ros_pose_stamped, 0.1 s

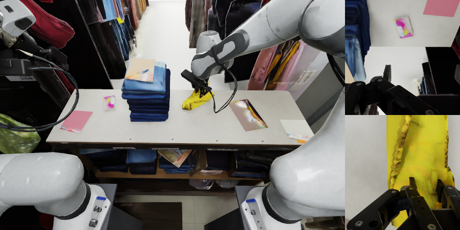R 546 -133 77, -1 0 -100, 76 65 -1, 29. L 348 416 394, 47 2 -88, -1 100 2, 88. Camera -106 2 705, 63 2 -78, 1 -100 -1
right_pose: {position: {x: 0.5456, y: -0.1332, z: 0.0775}, orientation: {x: -0.417, y: -0.909, z: 0.001, w: 0.007}}
right_gripper: {position: 0.0287}
left_pose: {position: {x: 0.3477, y: 0.4165, z: 0.3935}, orientation: {x: -0.002, y: 0.970, z: 0.010, w: 0.245}}
left_gripper: {position: 0.0876}

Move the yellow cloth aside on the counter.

right_pose: {position: {x: 0.5480, y: -0.1291, z: 0.0494}, orientation: {x: -0.417, y: -0.909, z: 0.000, w: 0.003}}
right_gripper: {position: 0.0004}
